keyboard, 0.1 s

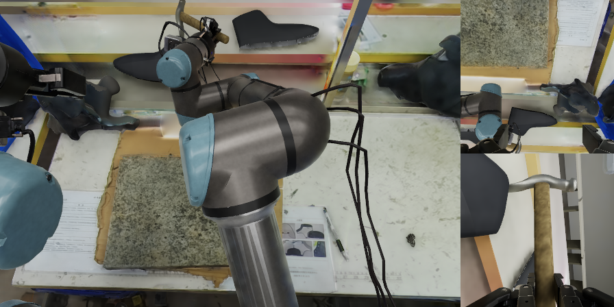R -40 688 824, 28 41 87, 15 -91 38, 25. L -278 416 363, 2 86 51, -100 2 -1, 87. Camera 859, 0 85 52, 100 0 0

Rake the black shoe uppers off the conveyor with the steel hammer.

R> s6 x25
